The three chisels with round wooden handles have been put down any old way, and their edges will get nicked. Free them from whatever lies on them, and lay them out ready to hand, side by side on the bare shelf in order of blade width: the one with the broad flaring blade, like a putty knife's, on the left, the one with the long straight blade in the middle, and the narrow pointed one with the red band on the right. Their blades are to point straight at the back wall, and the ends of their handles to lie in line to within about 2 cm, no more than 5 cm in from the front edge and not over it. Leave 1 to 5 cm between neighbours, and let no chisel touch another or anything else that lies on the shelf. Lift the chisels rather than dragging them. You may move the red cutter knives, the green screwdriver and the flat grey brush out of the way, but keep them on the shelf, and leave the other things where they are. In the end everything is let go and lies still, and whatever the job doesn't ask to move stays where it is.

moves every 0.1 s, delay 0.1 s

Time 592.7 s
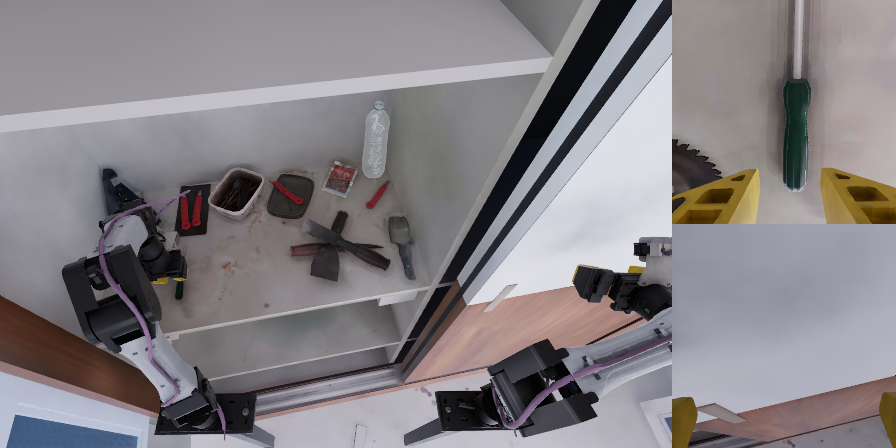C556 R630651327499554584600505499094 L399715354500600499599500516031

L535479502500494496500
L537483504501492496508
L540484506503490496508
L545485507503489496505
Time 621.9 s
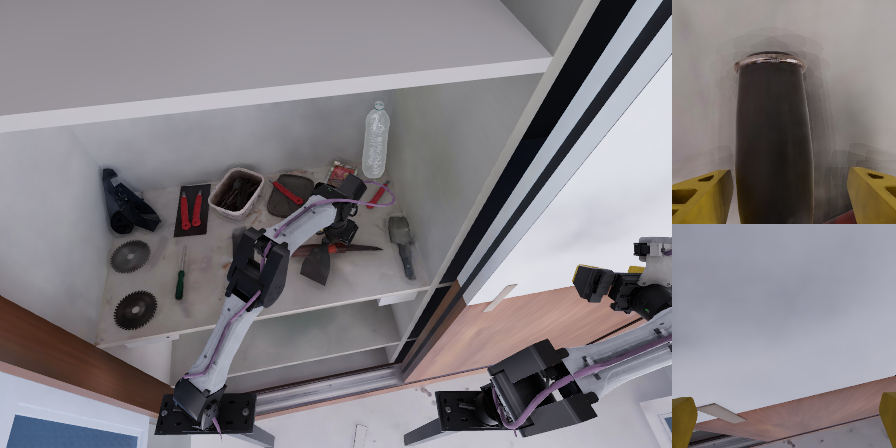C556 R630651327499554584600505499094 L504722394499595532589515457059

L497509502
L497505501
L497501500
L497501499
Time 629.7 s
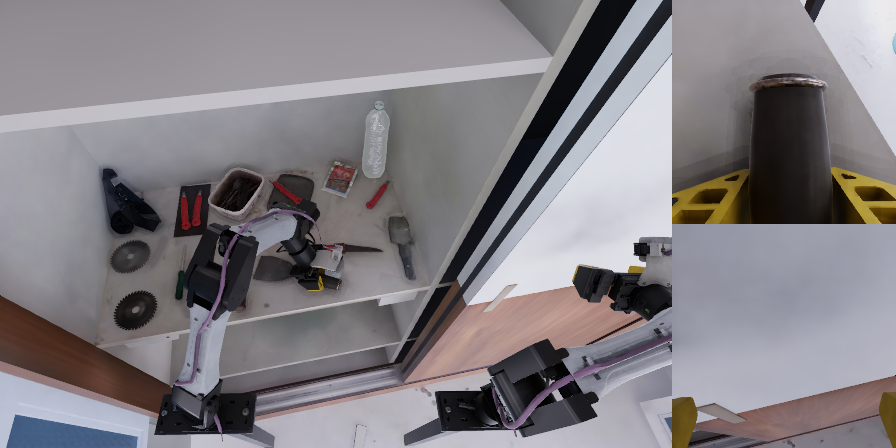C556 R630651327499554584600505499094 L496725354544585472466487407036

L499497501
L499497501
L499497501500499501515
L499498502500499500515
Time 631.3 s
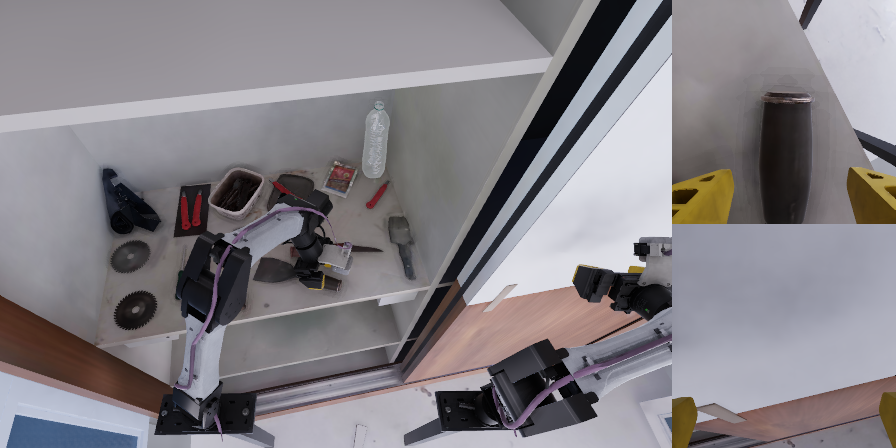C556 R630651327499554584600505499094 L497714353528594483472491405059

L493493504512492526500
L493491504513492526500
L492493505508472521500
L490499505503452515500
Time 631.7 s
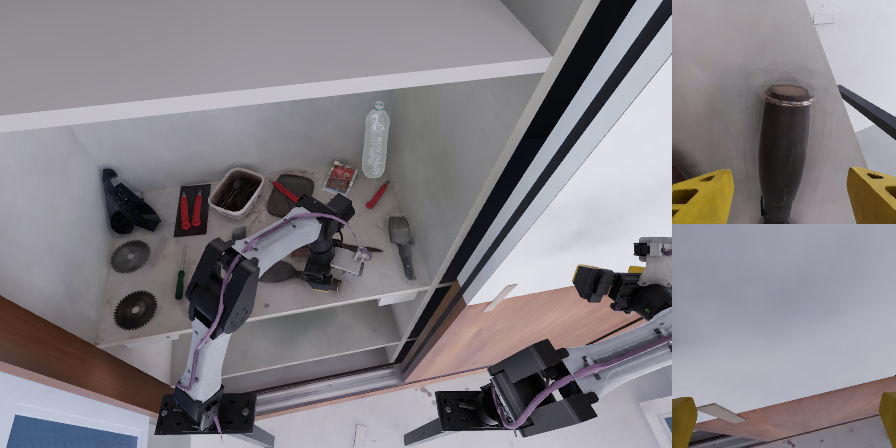C556 R630651327499554584600505499094 L499711352508600494479496402059

L488504505500436510500
L489506506500428507500
L492506506500424506500
L494506507500422505500
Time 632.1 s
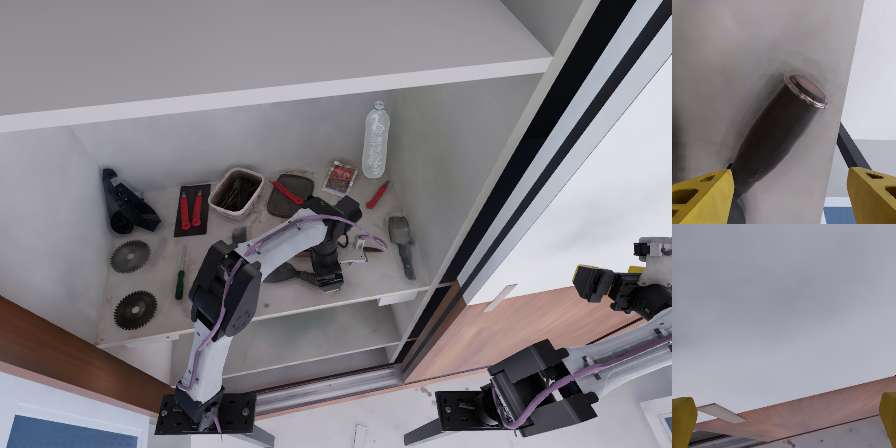C556 R630651327499554584600505499094 L498709352502600497534497406059

L494506506500422505500
L494506507501421505500
L495506508501421504500
L495506507501421504500
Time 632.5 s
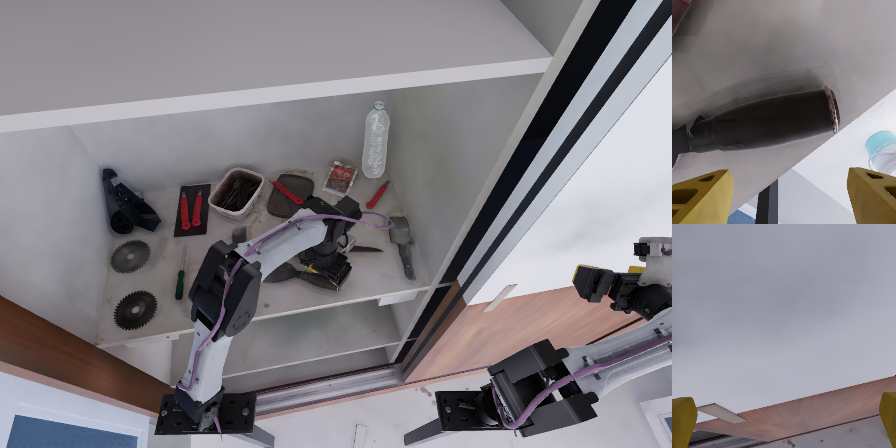C556 R630651327499554584600505499094 L498709352501600497588497453059

L495506507501421504500
L495506507501421504500
L495506507501421504500
L495506507501420504500
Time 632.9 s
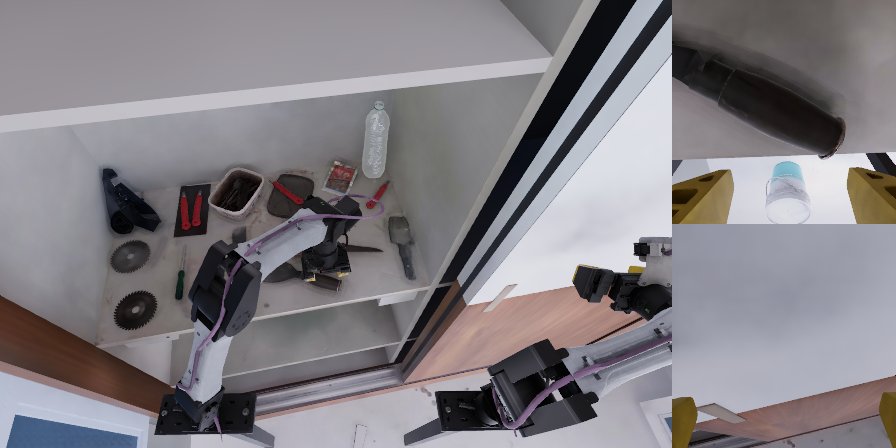C556 R630651327499554584600505499094 L498709352501600497597500526059

L495506507501420504500
L495506507501420504500
L495506507501442504500
L495506507501464503500
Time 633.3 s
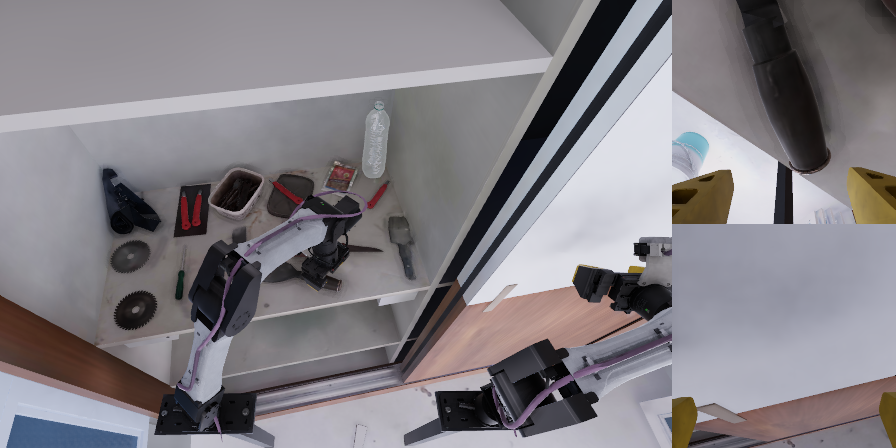C556 R630651327499554584600505499094 L498709352501600496554502584059

L495506507501481503500
L494506507501490503500
L494506507502494503500
L495506507502497503500
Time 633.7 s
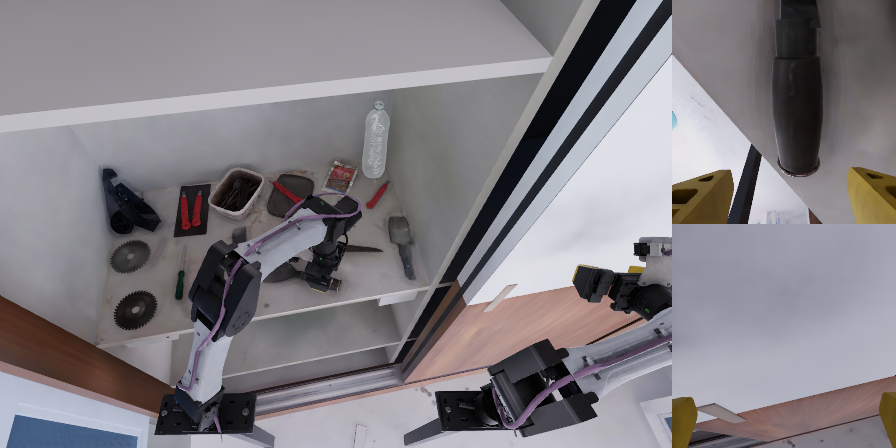C556 R630651327499554584600505499094 L498709352502600496535503594059

L495506506502498503500
L496506504501500503500
L496506503
L497505501
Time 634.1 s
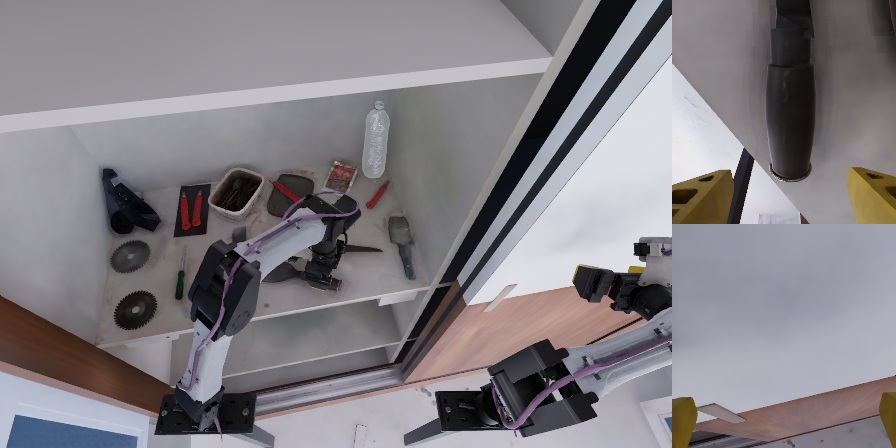C556 R630651327499554584600505499094 L497709354501600499532501595059

L498505500
L499505499
L500503499
L500502499
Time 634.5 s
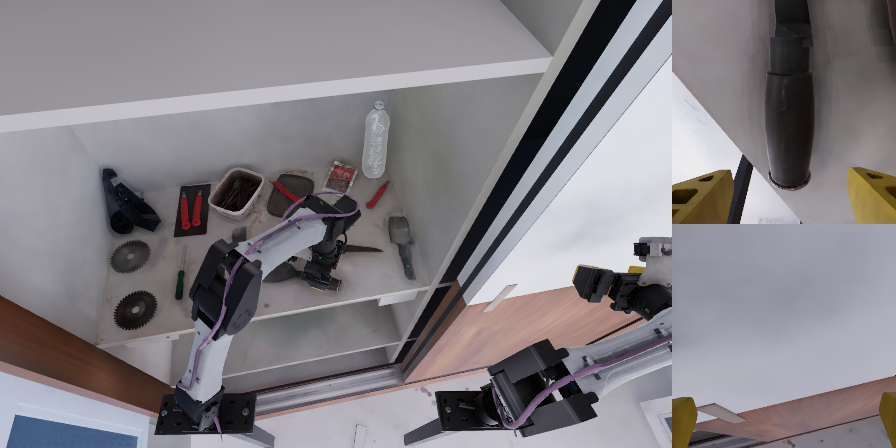C556 R630651327499554584600505499094 L497710354499600499532502595059

hold
hold
hold
L498511500
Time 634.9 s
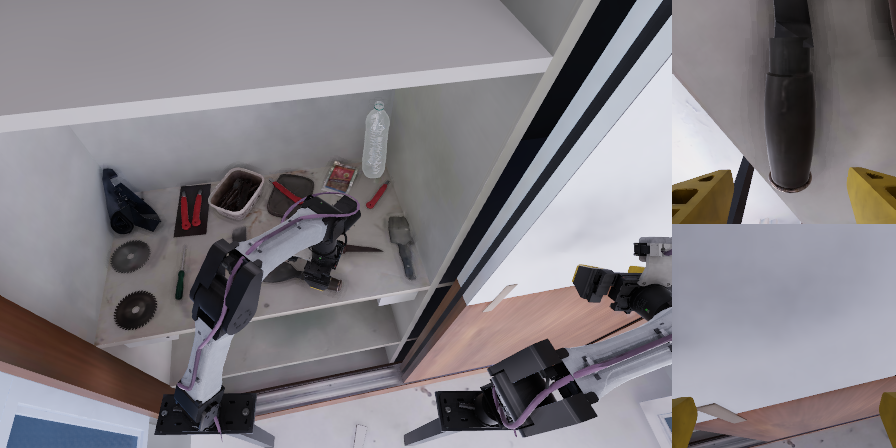C556 R630651327499554584600505499094 L497711354499600498533502595059

L495520501
L494527501
L495520502
L499516503
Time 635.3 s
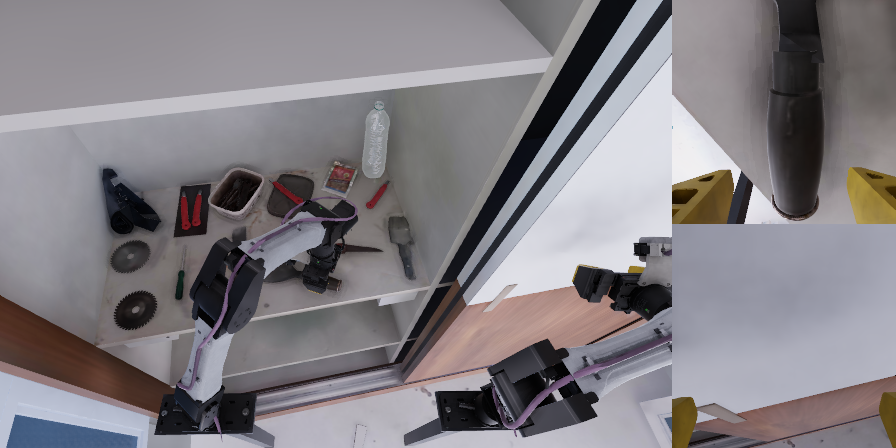C556 R630651327499554584600505499094 L495716354498600497533503594059

L501513503
L501514501
L500514500
L500514499
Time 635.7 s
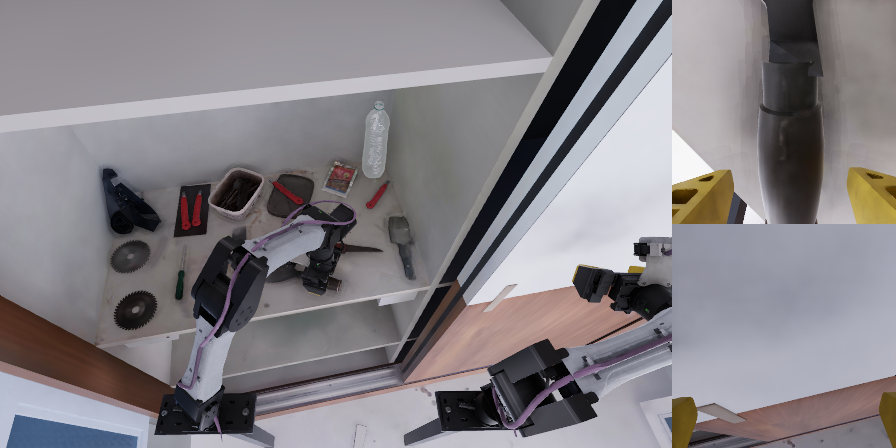C556 R630651327499554584600505499094 L495720355499600498533502594059

L500512499
L500512499
L500512499
L499509499
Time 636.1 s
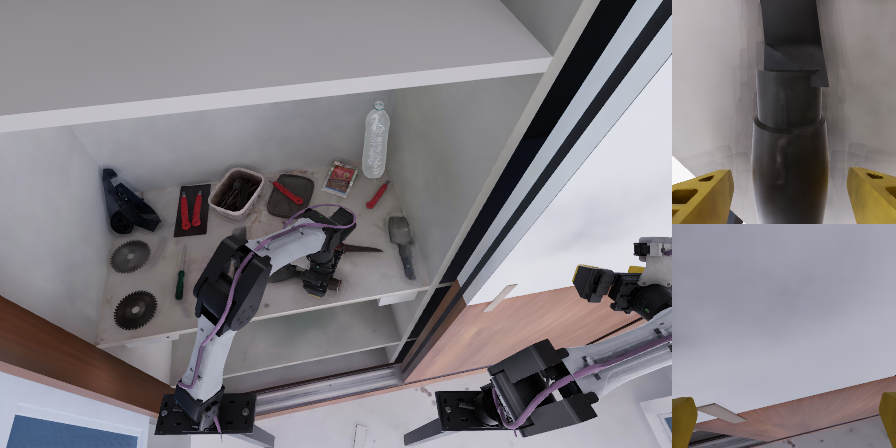C556 R630651327499554584600505499094 L495723355499600498533502594059

L499506499
L499503499
L499502498
L499502498
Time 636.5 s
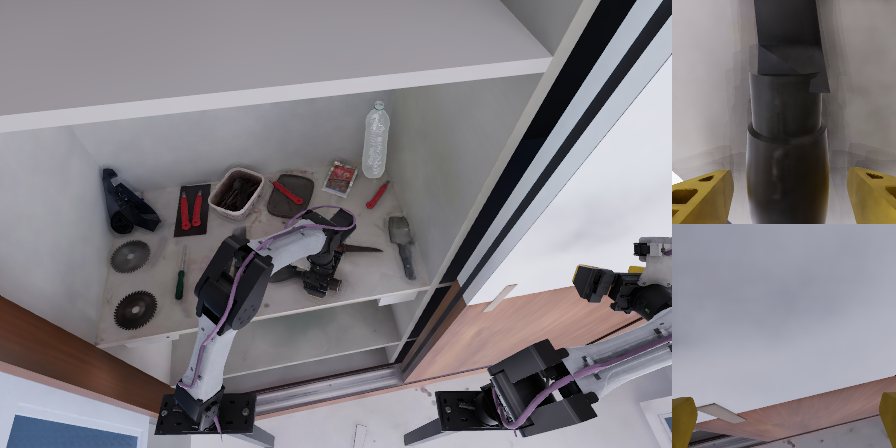C556 R630651327499554584600505499094 L495725355499600499533501594059

L498502498
L499502498
L499502498
hold
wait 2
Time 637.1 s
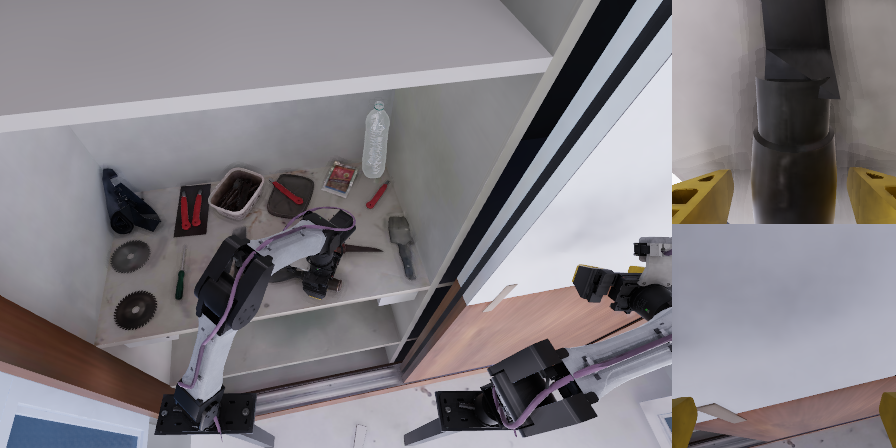C556 R630651327499554584600505499094 L495725354499600498533502594059

hold
L500499500500500500460
L500499500500500500460
L500499500500500500460
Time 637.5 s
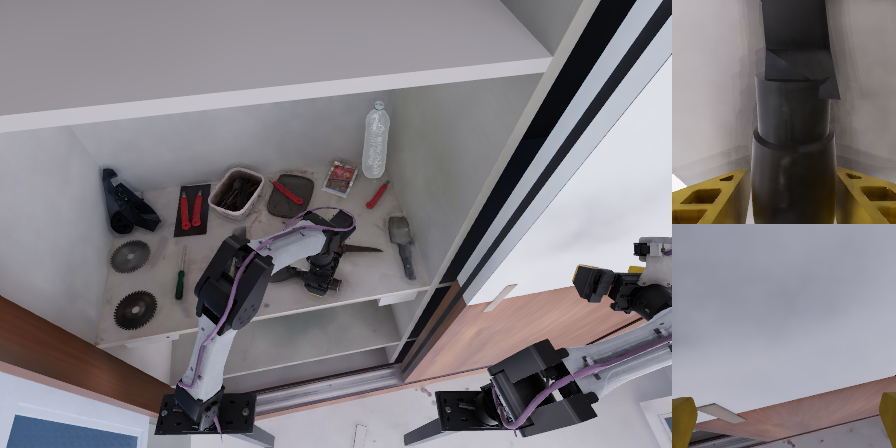C556 R630651327499554584600505499094 L495725354499600498533502594038

L500499499500500500466
L500499500500500500465
L500499500500500500465
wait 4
L500477500
L500455500
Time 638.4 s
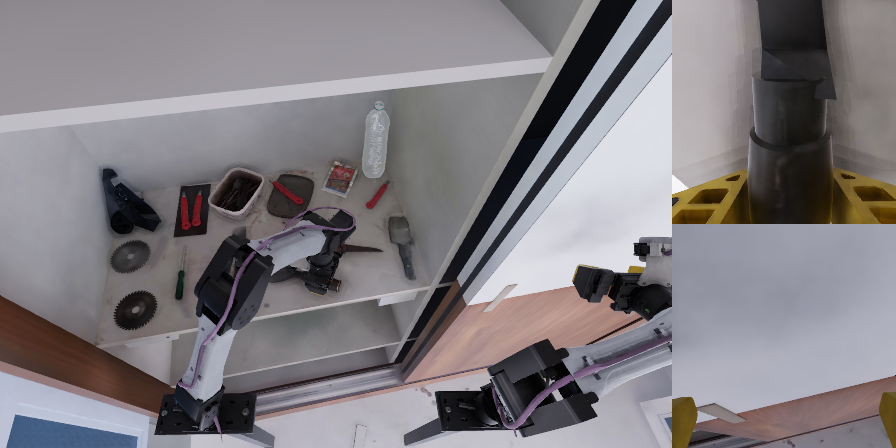C556 R630651327499554584600505499094 L495725354499600498533502594036

L499443500
L498438501502502499490
L491448498502504499490
L484456495501506499490
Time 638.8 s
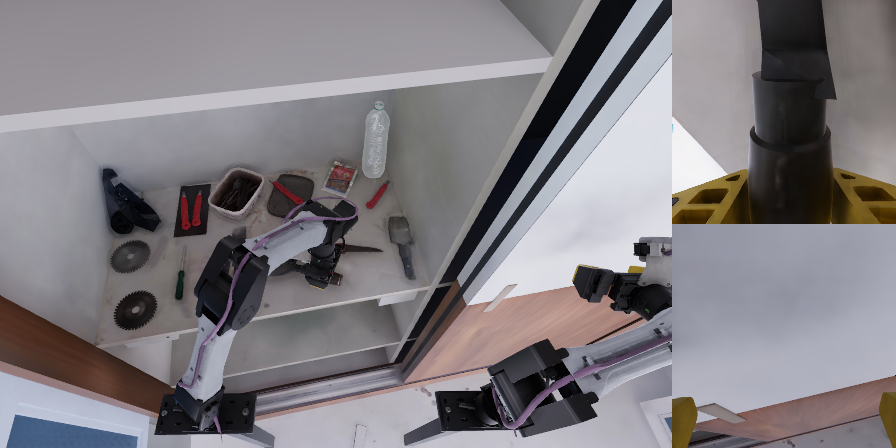C556 R630651327499554584600505499094 L495716355498600496534504594036

L471464494502511498490
L462469494503517498490
L469474494503515498490
L470478496504518497490
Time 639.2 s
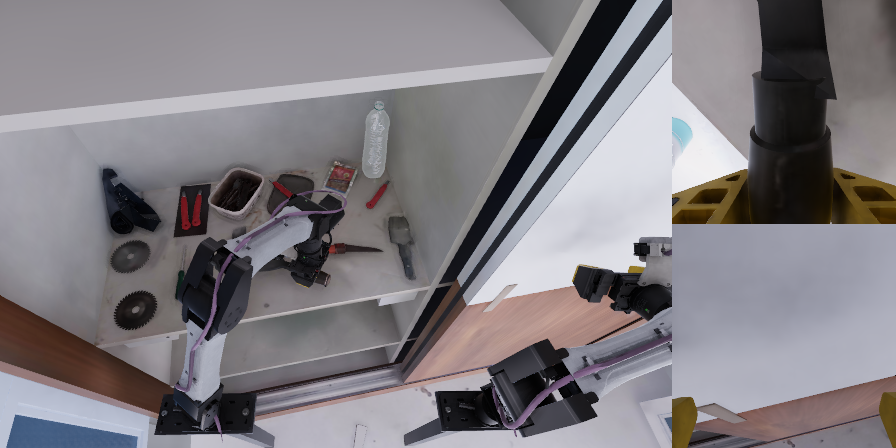C556 R630651327499554584600505499094 L486711353497600494541507591036

L469482496505520497490
L467484495505521497490
L464482498506521497490
L464481501507523496490
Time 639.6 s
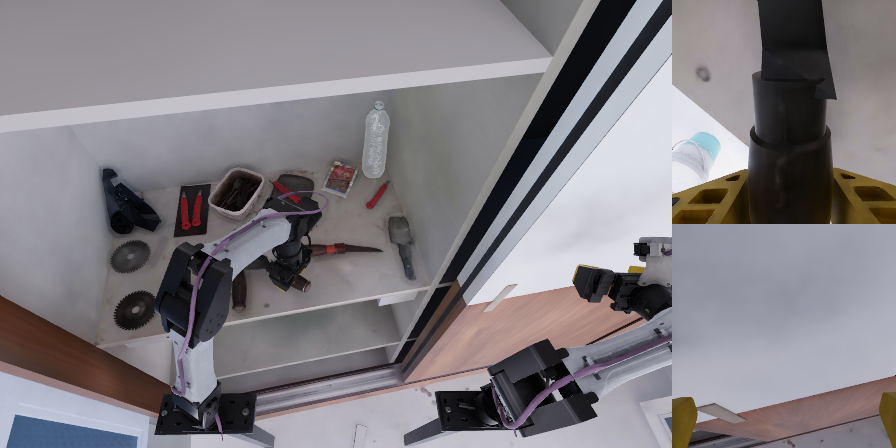C556 R630651327499554584600505499094 L474711349496600491555510583036

L468483502508522496490
L465484500507524497490
L464485501507525497490
L467486501507523497490
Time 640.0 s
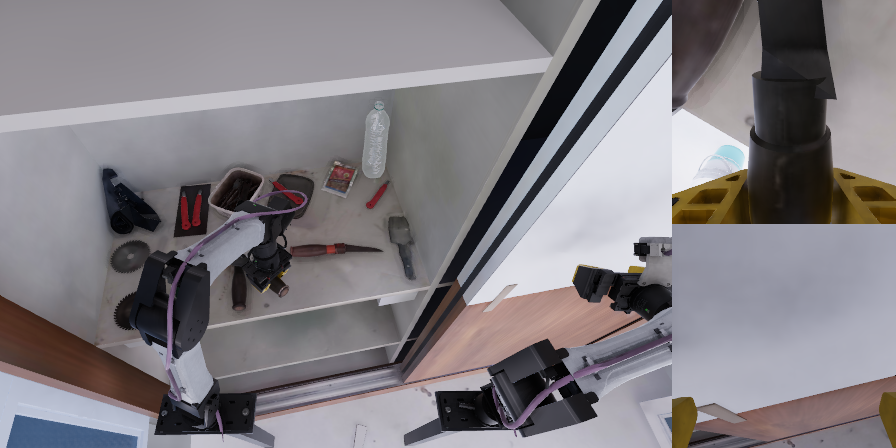C556 R630651327499554584600505499094 L462710348497600491570508571036

L465486501508524498490
L464486501508525498490
L466486502508524498490
L464487503508524499490
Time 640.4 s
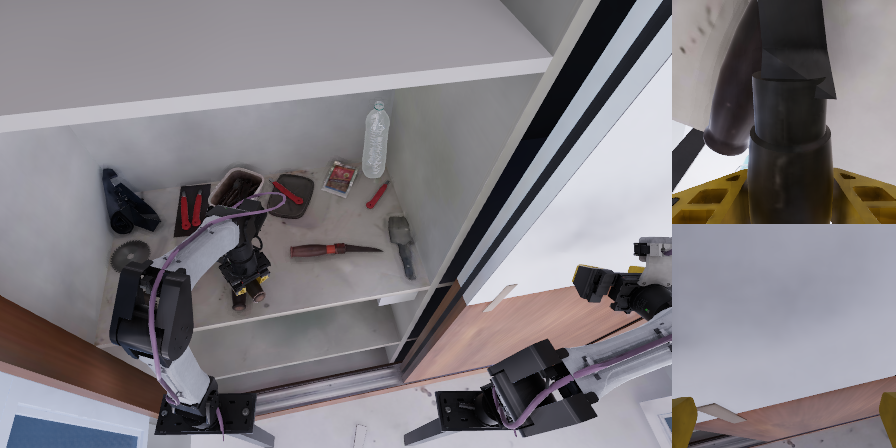C556 R630651327499554584600505499094 L449710345499600491582506557036

L462488502508526499490
L465488502508524500490
L462488502508525500490
L461487503508526500490
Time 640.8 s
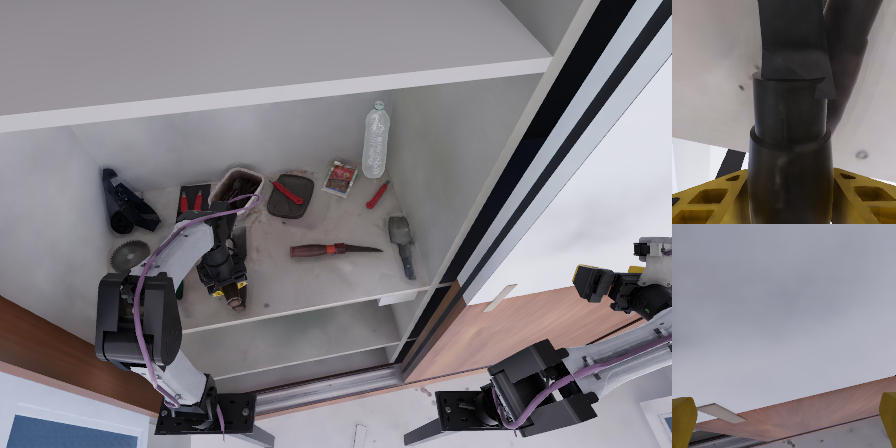C556 R630651327499554584600505499094 L437710343500600491591504541036

L463488503508524500490
L466490503508523501490
L470493503508523501490
L477497505508519501490
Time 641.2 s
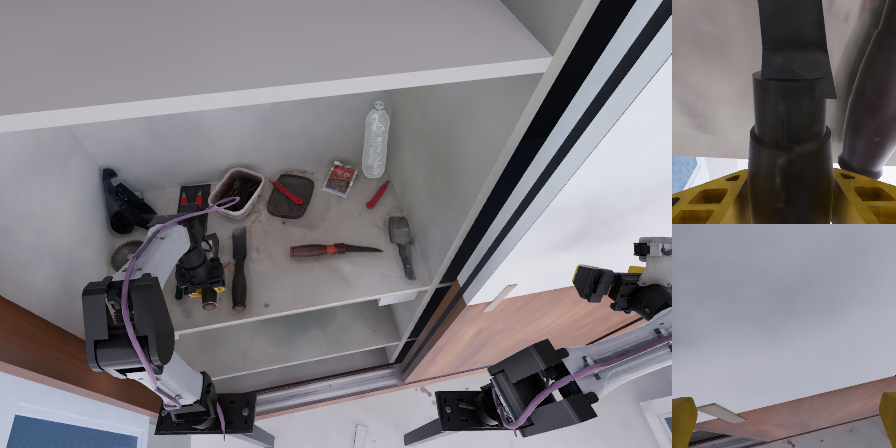C556 R630651327499554584600505499094 L425710341501600491597501523036

L482501508509515502490
L490508510509511502490
L494513512509507502490
L495514514509505502490
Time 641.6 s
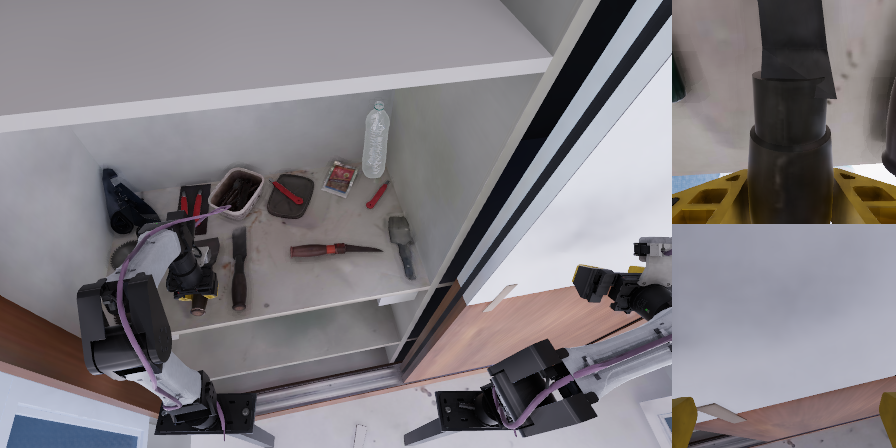C556 R630651327499554584600505499094 L421714339501600491599500511036

L495513515508503502490
L495511516508502502490
L496510515507501502490
L496507514507501502490
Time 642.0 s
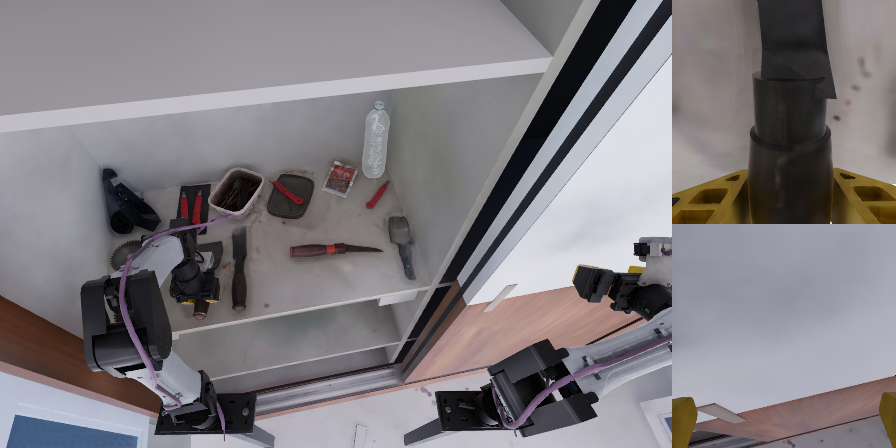C556 R630651327499554584600505499094 L420719339500600492600500508036

L496506513507501502490
L496503513507501501490
L497503512506500501490
L497504512505500501490
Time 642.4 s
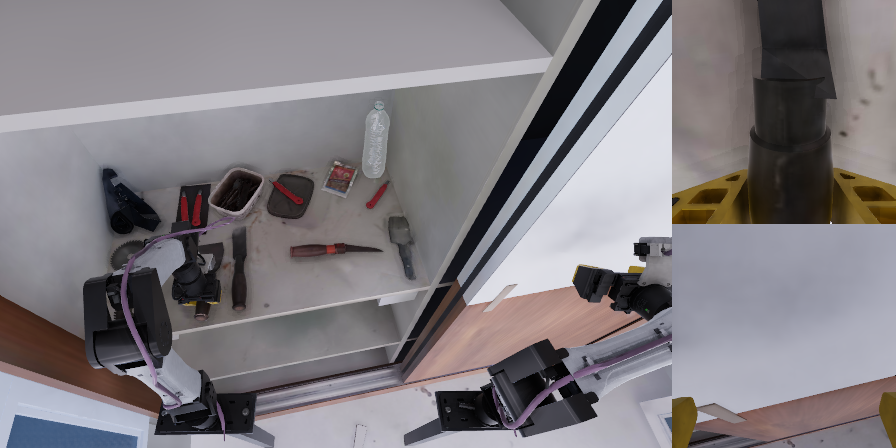C556 R630651327499554584600505499094 L420722340500600494600501508036

L498504510505500501490
L498503508504500501490
L499501506503500500490
L499499505
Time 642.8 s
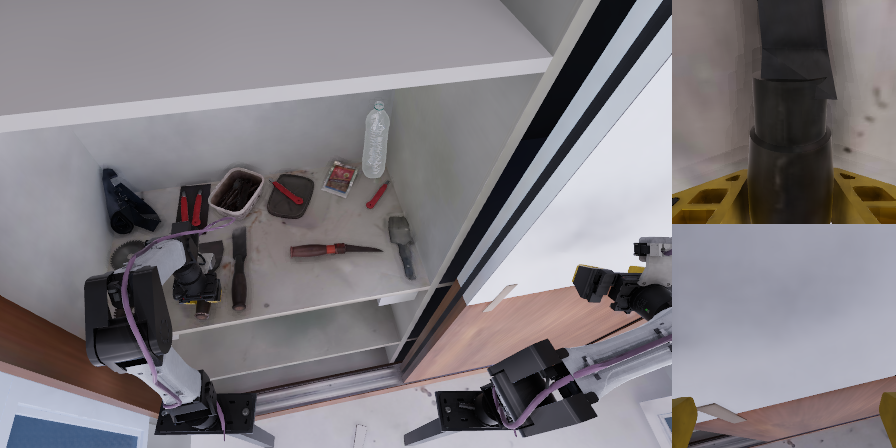C556 R630651327499554584600505499094 L420724342499600496600501508036

L499499505
L499499505
L499499505
L499499505
L500498504
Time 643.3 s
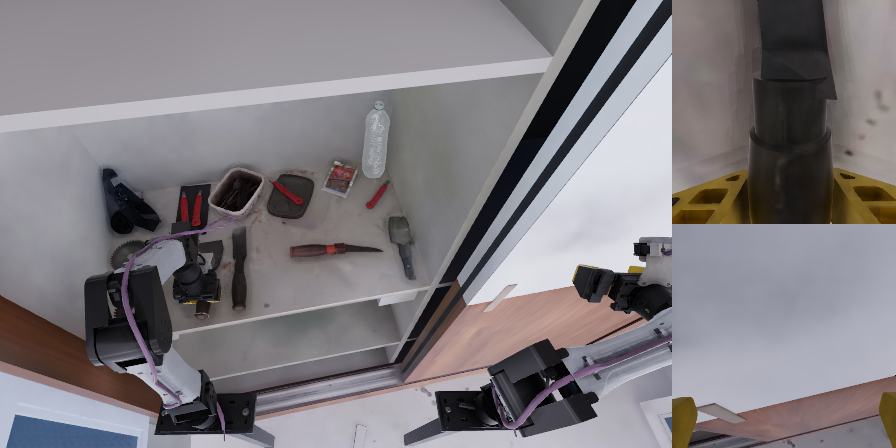C556 R630651327499554584600505499094 L419724342499600497600501508036

L500498504
L499498504
L499498504
L499498503
L500498503
L500498503
L500498503
L500498503
L500498503
L500498502
L500498502
L500499502
L500498502
L500499502
L500499502
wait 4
L500501501
L500503502
L499502502500500500517
L500503501500500500517
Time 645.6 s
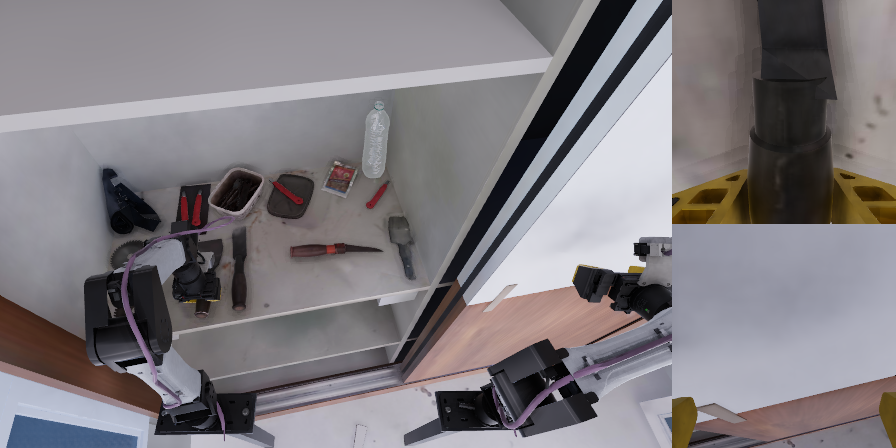C556 R630651327499554584600505499094 L419724343499600498600501508036

L500503500500500500516
L501505496
L501505493
L501505492497500500500
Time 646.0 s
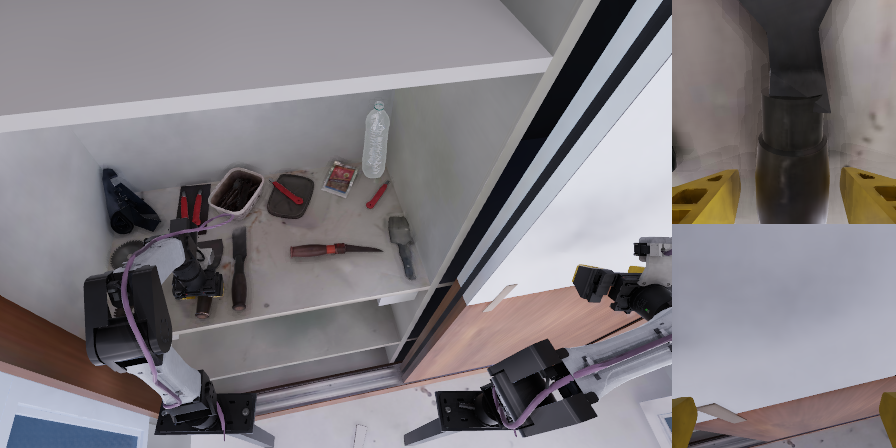C556 R630651327499554584600505499094 L419723345498600501600502508052

L502505493497500500500
L502484493
L502462493
L504455496498502500500
L506456500500504500500
L512471498498507500500
